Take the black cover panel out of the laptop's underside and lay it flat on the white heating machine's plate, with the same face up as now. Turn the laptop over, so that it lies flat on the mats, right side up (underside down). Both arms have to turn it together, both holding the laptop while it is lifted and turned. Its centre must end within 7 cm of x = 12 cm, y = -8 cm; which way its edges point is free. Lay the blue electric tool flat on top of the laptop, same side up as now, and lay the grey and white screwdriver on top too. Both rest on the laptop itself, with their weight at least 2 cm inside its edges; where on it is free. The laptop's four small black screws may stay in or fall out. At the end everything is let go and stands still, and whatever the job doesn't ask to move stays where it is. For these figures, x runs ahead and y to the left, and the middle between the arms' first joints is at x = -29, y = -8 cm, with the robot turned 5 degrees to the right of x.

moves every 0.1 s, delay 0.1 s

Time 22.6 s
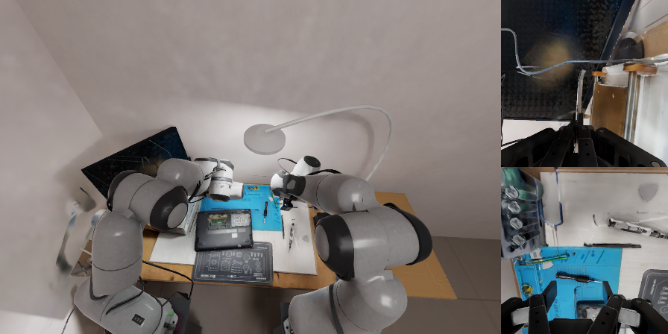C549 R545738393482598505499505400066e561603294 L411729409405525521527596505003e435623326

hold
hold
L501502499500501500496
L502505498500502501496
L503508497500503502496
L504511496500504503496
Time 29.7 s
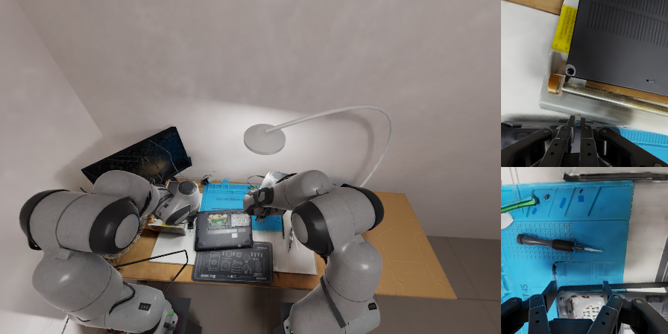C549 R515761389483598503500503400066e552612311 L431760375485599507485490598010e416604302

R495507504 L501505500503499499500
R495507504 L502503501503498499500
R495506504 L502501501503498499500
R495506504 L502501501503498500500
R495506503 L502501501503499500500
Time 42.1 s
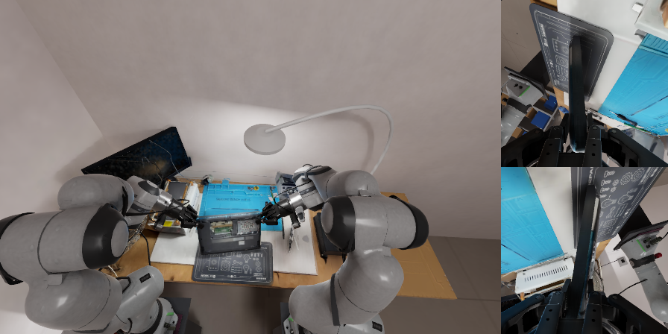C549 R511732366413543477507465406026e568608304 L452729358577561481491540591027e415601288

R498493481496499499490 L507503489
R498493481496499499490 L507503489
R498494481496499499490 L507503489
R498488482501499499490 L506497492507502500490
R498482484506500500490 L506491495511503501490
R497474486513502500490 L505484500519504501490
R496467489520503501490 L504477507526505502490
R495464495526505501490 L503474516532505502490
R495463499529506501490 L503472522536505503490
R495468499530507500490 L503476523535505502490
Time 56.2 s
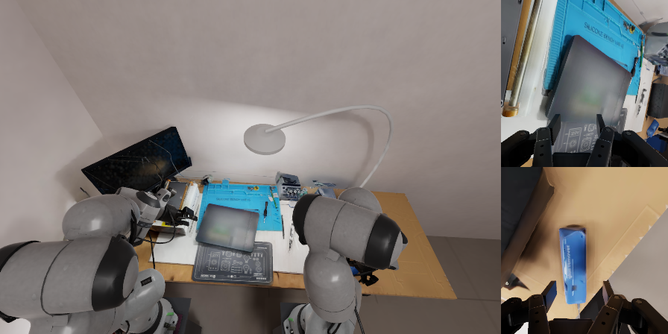C549 R621762315491599488553494415067e552608302 L439736365560579512577439515054e424601275

R499516515506498502500
R497516512504497501500
R498513510504497501500
R499509510504498501500
R500507510504499501500e502505511
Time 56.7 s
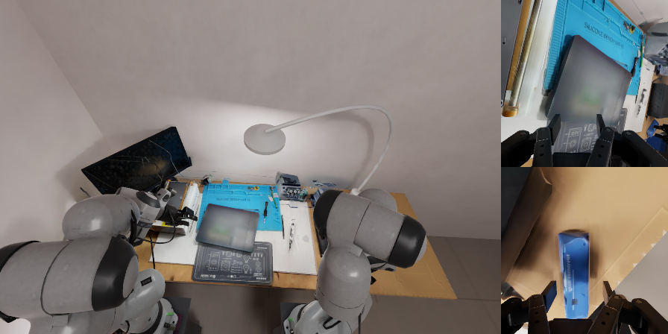C549 R621768316488599489554497416067e563608304 L439736365560579512577439515054e424601275

R501507510504499500500e498507515
R502508509504498499500
R503510506502498499500
R504508504501498499460e492511520
R506505504501498499460e492509517
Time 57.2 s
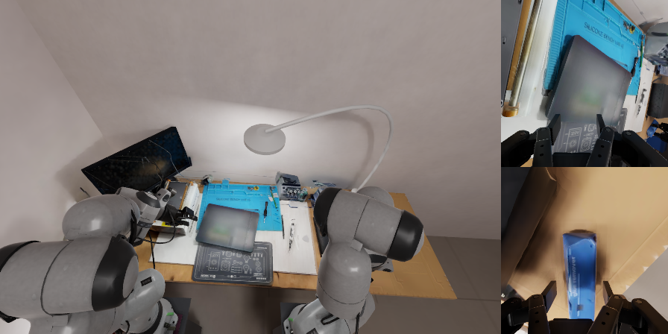C549 R620771317487599492553500415064e564609307 L439736365560579512577439515054e424601275

R505502504501498499460
R503502505501498499460
R502501506502498500460
R501501506502498500462
R501501506502498500462
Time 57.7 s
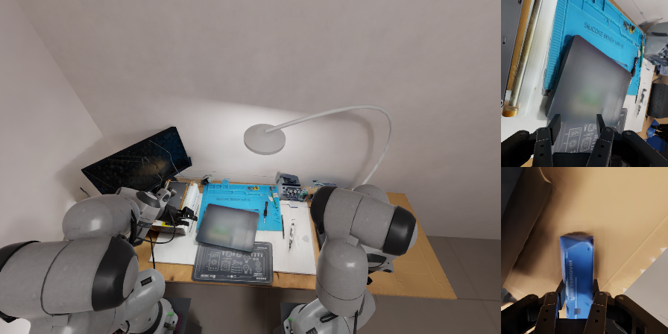C549 R621771317488599491553499415038e563610309 L439736365560579512577439515054e424601275

R501501506502498500462
R501501506
R501501506
R501501506
R501501506
R501501506
R501501506
R501501506
R501501506
R501501506
R501501506
R501501506
R501501506
R501493505
R500486504
R494474503
R485467502e458488467
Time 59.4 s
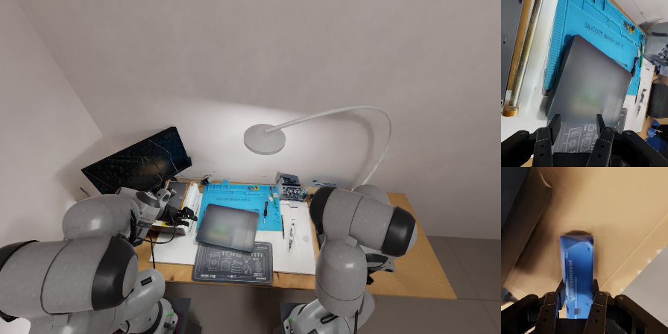C549 R624768316490599491554498416038e559609307 L439736365560579512577438516054e424601275

R465462504e428495463
R450460504e402507461
R446463503e391518461
R447465504499499497490e385528458
R451467504499498495490
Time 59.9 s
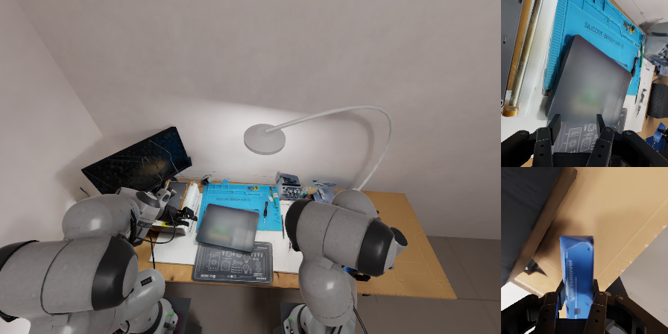C549 R609756319484598493554503416038e540609296 L439736365560579512577438516054e424601275

R468476500499499494490
R469482501501499495490
R466487504502499497490
R458489508502498499490
R467492506
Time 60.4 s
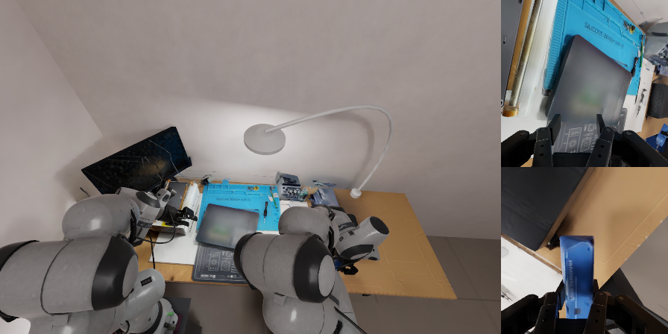C549 R595750322488599490557499418038e515617283 L439736365560579512577438516054e424601275

R466495509
R463498511502498500490e473522463
R457500515503497501490e477521462
R464501512502497500490
R463502513501497499490
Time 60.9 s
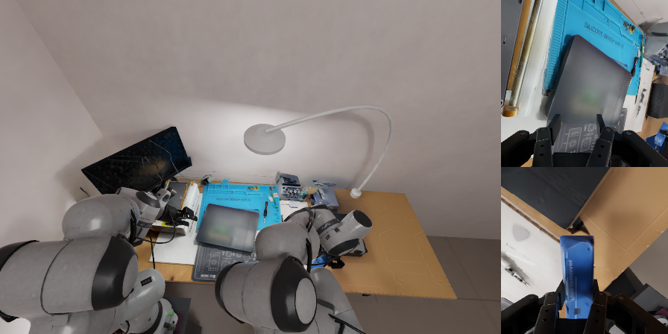C549 R582748327489599491560499420038e506623271 L439736365560579512577438516054e424601275

R461502515501497500490
R455503518501496500490
R462502516502497501490
R460502518502496501490
R457502518502496501490
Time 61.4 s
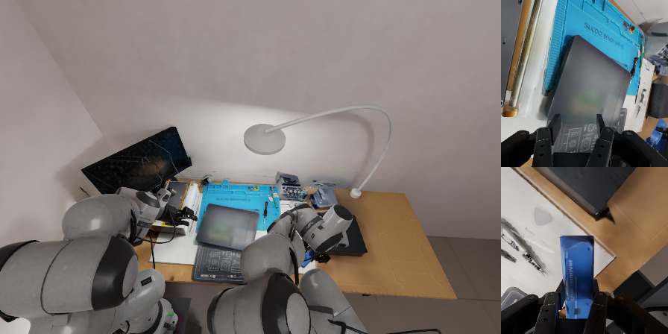C549 R570749332491599490563498423038e504626262 L439736366560579512577438516054e424601275

R452502521501496501490
R459502517501497501490
R458502518501497501490
R456502518501497502490e494509490
R451502520501496502490e495508492
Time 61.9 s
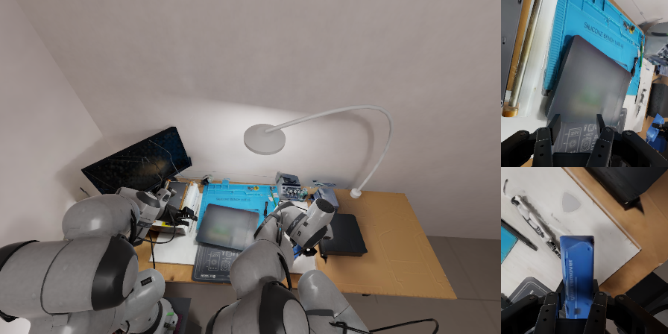C549 R559750338492599490566498425038e503627258 L439736365560579512577438516054e424601275

R459502517501497502490
R458502517501496502490
R455502518501496502490
R450503520501496502490
R456502516501497502490
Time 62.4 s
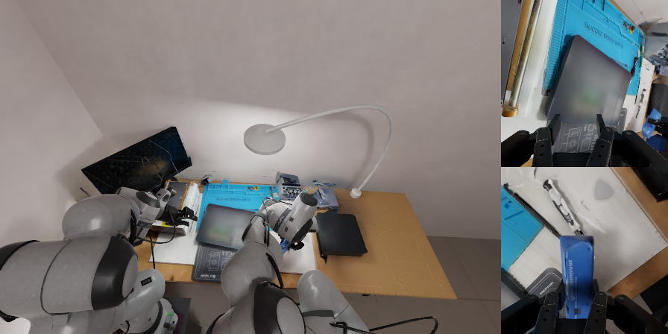C549 R544750346493599490570498429038e502629256 L439736365560579512577438516054e424601275

R455503517500497503490
R453503517500497503490
R448503520500496503490
R456502517500497504490
R455502519500497504490
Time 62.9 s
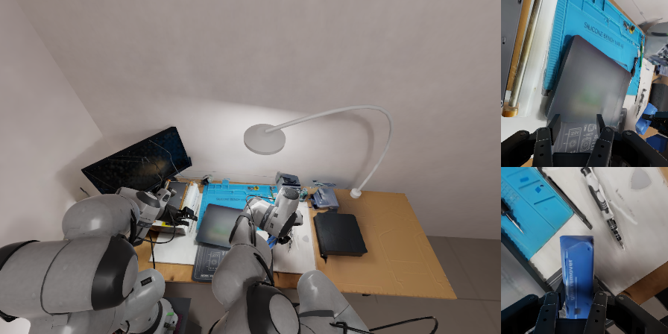C549 R530751351495599490574497433038e501630256 L439736365560579512577438516054e424601275

R454503520500497504490
R449503523500497504490
R456503519499498505490
R454502519499497505490
R453502520499497505490
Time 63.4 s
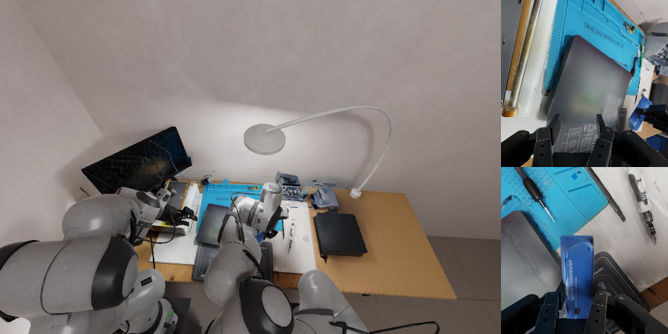C549 R519752357495599490577497436038e499632259 L439736365560579512577438516054e424601275

R448502523500497504490
R455501519500497504490
R453501519500497504490
R453501520499497503490
R449501523499496503490
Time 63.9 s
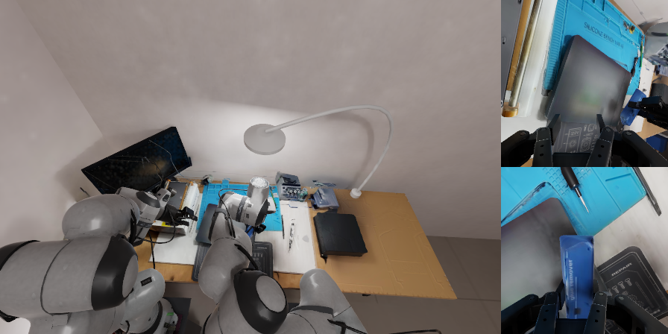C549 R504753364494599489580498440038e497634263 L439736365560579512577438516054e424601275

R457501520499497503490
R457501521500497502490
R456502522500496502490
R450502524500496502490
R459501519500497502490
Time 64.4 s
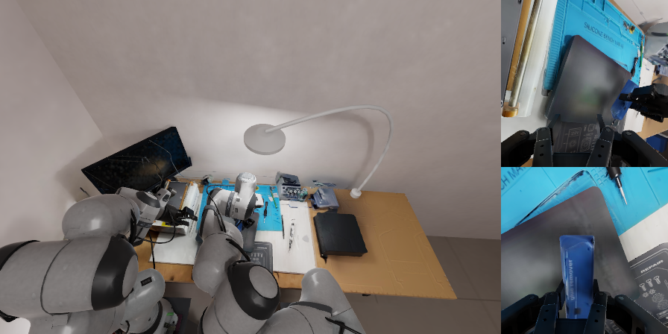C549 R490754370494599489582499443038e494637268 L439736366560579512577438516054e424601275

R459505520500497501490
R458508520499496501490
R462513518499497502490
R468516515500497502490
R478516512
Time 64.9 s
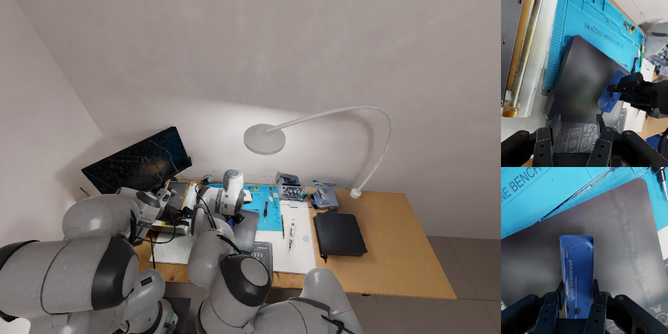C549 R480758375495599488585498447038e492642273 L439736366560579512577438516054e424601275

R482514509
R484509507500500503490
R484505507501500504490
R484501507501500504490
R484502507501500505490
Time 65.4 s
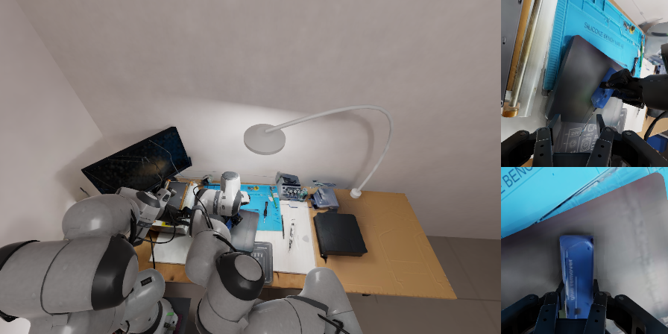C549 R479763376497599487585496447038e490646275 L439736366560579512577438516054e424601275

R484503507501500505490
R484504507501500505490
R484505507501500505490
R484505507501500505490
R484505507501500504514
R484505507501499504512
R484500507501499504518
R485495507501499504512
R485483507502499504505
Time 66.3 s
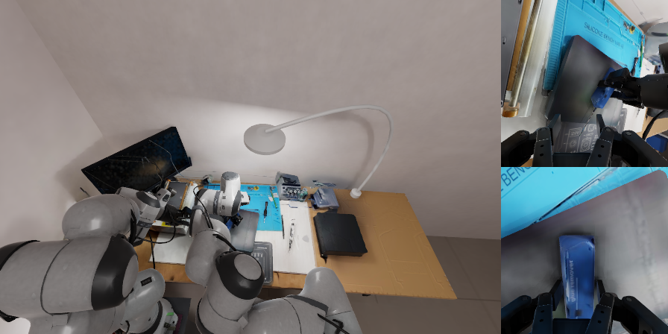C549 R479763376497599487585496447056e490646275 L439736366560579512577438516054e424601275

R485473506501500504500
R491464504501499504500
R496458500501498504500
R509461495501496504500
R521467490501494504500
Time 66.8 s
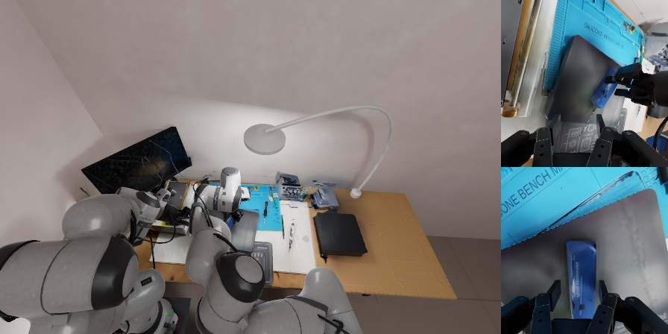C549 R481755379497599490585497447056e490644274 L439736366560579512577438516054e424601275

R520477487500494504500
R527484485500492504500
R531489486501491504500
R537492486502490504500
R528493489502492504500
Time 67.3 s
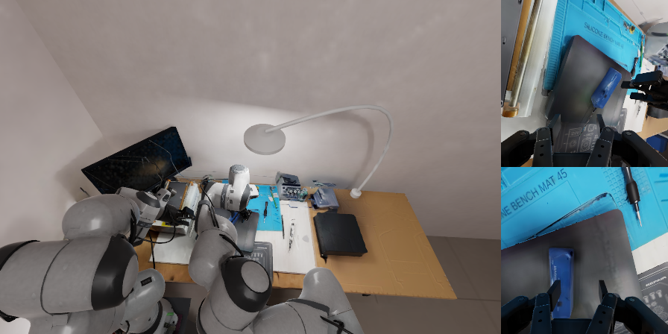C549 R494751377499600490588496453056e492641271 L439736366560579512577438516054e424601275

R529493489503491504495
R531494490503490504495
R536494489504489504500
R528494490503491504500
R529495490503491504500
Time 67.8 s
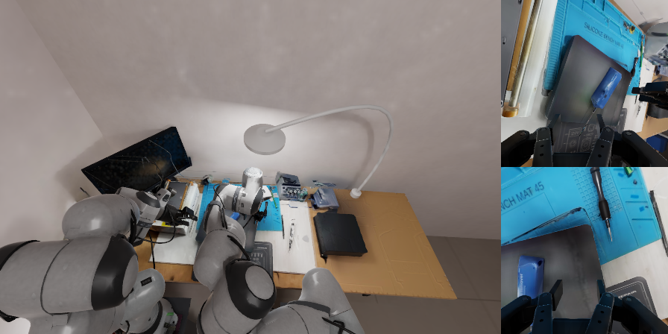C549 R509750375501600493592496460051e494638269 L439736366560579512577438516054e424601275

R531495490503491504500
R537495490504490503500
R529496490503491504500
R530497490503491504500
R531499490503491504500
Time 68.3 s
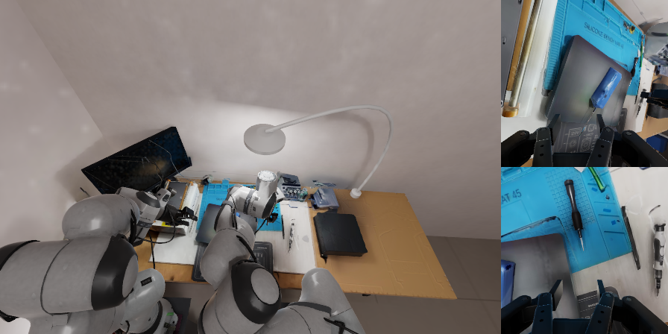C549 R523750373502600496594496467051e495636268 L439736366560579512577438516054e424601275

R536499491503491503500
R527500492503492504500
R529502492502493504500
R531505493502494504500
R537507494503494504500
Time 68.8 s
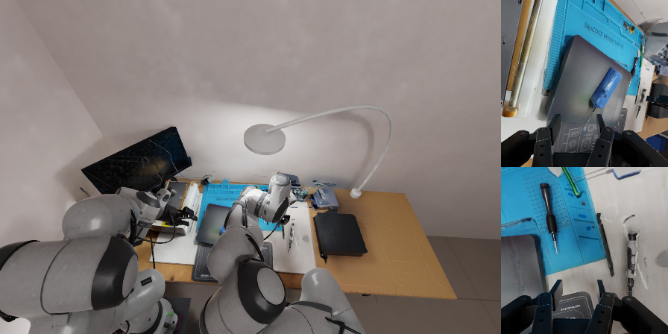C549 R537750370504600498596495474051e497633269 L439736366560579512577438516054e424601275

R529506496502496505500
R528508497502497505500
R526509498502497506500
R525510499503498506500
R522510499503498505500
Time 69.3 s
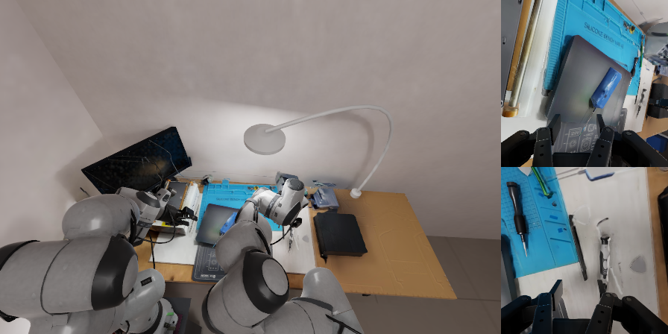C549 R551753367504600498597495476051e498632274 L439736366560579512577438516054e424601275

R513509500502498505500
R509509500502498504500
R506509501502498504500
R505508501503498504500
R505508501503498504500
